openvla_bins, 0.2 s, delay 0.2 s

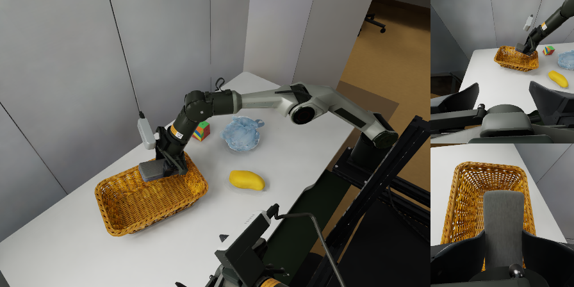R -155 66 757, -49 70 51, -48 -71 51, 51. L -20 200 453, -66 -2 75, 65 -51 56, 100. Camera 738, 1 -68 -73

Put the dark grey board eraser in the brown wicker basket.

129 138 139 129 130 127 27 128 128 128 128 128 128 255
